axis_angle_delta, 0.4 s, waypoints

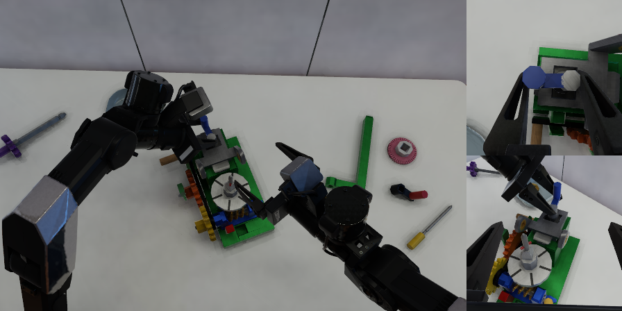R 319 -36 234, 69 68 -24, 70 -71 0, 96. L 424 66 142, 35 -64 -69, -88 -47 -1, 44. Camera 71 4 894, 38 1 -93, 3 -100 0

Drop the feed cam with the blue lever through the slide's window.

right position: 0.0 0.0 -0.1; rotation: -0.20 -0.91 -0.37 0.1; gripper: 9.7
left position: 0.0 0.0 -0.5; rotation: 0.50 0.85 0.14 1.2; gripper: 0.0
